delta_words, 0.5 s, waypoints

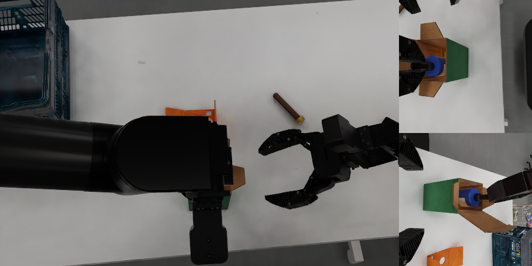R 125 808 256, -82 57 -7, -8 0 100, 84. L 6 739 239, -1 97 25, -100 0 -4, 11. Camera 905, 0 92 39, 100 0 0

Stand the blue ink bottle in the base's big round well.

R right 1 tipaway 0 close 1 L left 1 down 33 near 2 tipaway 0 close 11
